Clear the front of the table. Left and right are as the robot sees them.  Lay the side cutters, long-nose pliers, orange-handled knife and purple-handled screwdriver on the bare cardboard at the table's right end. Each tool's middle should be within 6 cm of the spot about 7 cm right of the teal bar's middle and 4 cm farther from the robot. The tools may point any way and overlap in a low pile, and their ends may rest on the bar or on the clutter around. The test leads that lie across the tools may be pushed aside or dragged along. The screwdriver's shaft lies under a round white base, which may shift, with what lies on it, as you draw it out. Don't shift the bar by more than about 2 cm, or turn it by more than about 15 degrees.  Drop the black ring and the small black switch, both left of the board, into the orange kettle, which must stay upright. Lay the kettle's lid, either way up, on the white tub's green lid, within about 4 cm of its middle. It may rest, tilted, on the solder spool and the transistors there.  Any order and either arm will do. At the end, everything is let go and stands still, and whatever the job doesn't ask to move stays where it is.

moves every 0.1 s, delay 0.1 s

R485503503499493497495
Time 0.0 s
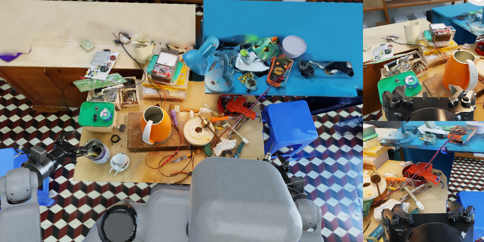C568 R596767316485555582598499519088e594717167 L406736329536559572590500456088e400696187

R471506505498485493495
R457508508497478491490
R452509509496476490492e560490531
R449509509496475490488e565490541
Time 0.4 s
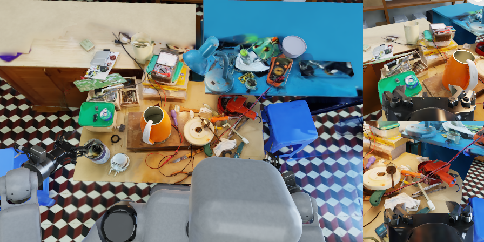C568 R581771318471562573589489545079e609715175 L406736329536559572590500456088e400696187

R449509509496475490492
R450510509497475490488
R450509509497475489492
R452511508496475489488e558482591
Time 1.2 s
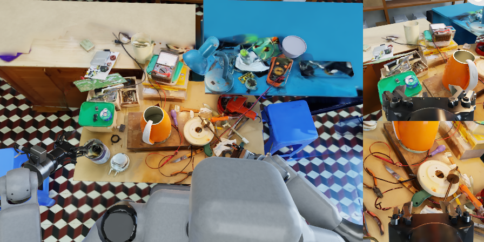C568 R543779323452579538536478591054e643712231 L406736329536559572590500456088e400696187

R448519512496470486492e499477627
R450530511495467483488e486463643
R453539512496464479492e469471643
R464550512496462477488e458476631
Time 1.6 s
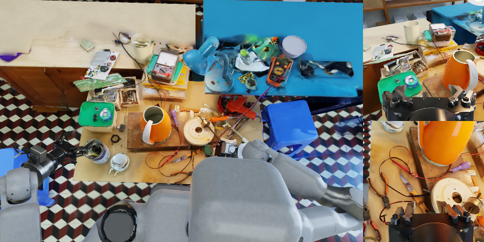C568 R527783325448582523512480597043e641712259 L406736329536559572590500456088e400696187

R477555513497464477492e450482609
R491543513499477485491
R495532506498486492495
R498517502499493496500
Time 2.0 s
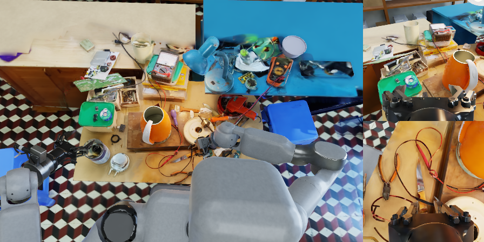C568 R517802327465594500465487593031e626708294 L406736329536559572590500456088e400696187

R500505503
hold
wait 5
R499509498
R497518495
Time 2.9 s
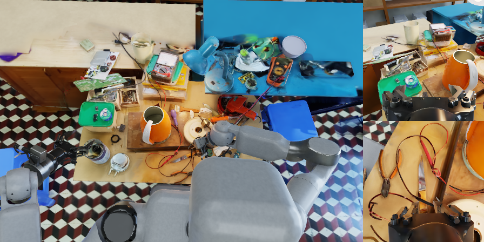C568 R517804328466594501463486592030e623709297 L406736329536559572590500456088e400696187

R494523492
R493521493
R494516496
R495512497
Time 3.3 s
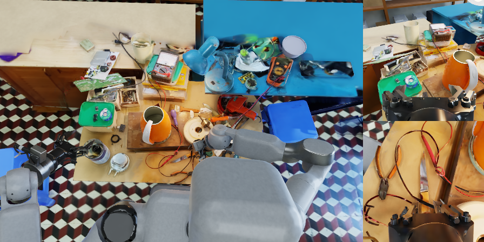C568 R515811326467594500463487592030e621712297 L406736329536559572590500456088e400696187

R496508498
R498507498
R498504498499499500470
R498501498499499500470
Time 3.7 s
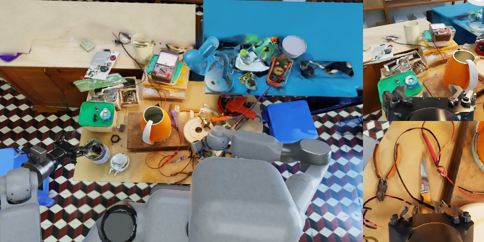C568 R514815326467594500463487592021e620714298 L406736329536559572590500456088e400696187

R499501498499499500480
R499500498500499500481
R499500498500499500481
R499501498500500500481
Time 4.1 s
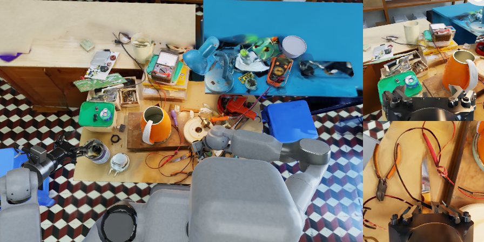C568 R514815326467594500463487592020e619714298 L406736329536559572590500456088e400696187

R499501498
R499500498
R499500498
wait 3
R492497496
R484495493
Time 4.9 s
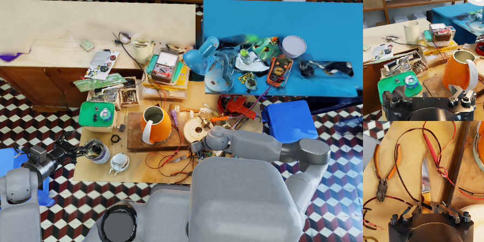C568 R514815326467594500463487592020e619714298 L406736329536559572590500456088e400696187

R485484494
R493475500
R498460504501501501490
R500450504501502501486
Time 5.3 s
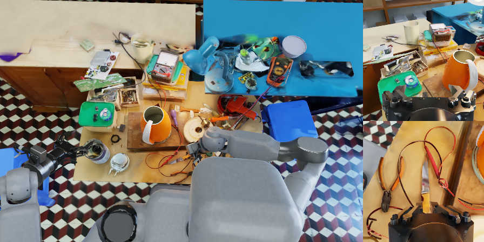C568 R509806323467594499463488592000e619709300 L406736329536559572590500456088e400696187

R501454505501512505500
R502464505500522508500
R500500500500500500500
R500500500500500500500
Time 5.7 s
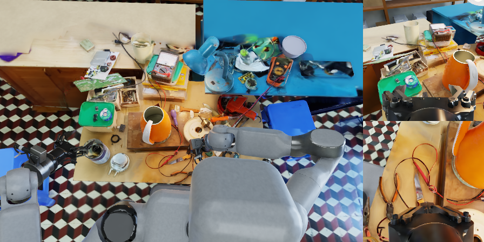C568 R508795322461592502475487596000e622696302 L406736329536559572590500456088e400696187

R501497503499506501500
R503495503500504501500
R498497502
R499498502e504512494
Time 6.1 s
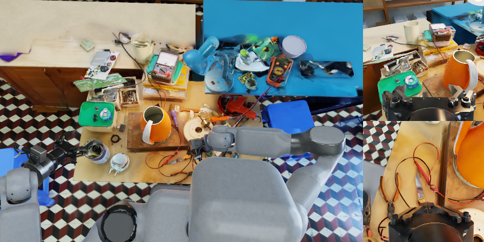C568 R508794322461592502479489597000e621694303 L406736329536559572590500456088e400696187

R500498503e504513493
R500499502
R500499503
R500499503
